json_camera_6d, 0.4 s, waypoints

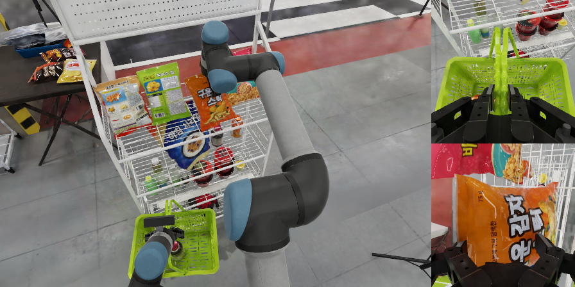R -25 -229 953, -8 30 95, 40 88 -24, 85. L -172 315 871, -5 9 99, 99 -8 6, 19. Camera 1634, 0 -66 -76
{"right": {"position": [-0.025, -0.229, 0.953], "rotation": [0.912, -0.362, 0.192, 0.402, 0.883, -0.242], "gripper": 0.085}, "left": {"position": [-0.172, 0.315, 0.871], "rotation": [-0.088, -0.992, 0.087, 0.995, -0.083, 0.056], "gripper": 0.019}}

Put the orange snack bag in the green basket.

{"right": {"position": [-0.023, -0.225, 0.951], "rotation": [0.925, -0.317, 0.211, 0.366, 0.893, -0.262], "gripper": 0.085}, "left": {"position": [-0.172, 0.316, 0.871], "rotation": [-0.087, -0.992, 0.087, 0.995, -0.082, 0.055], "gripper": 0.000}}
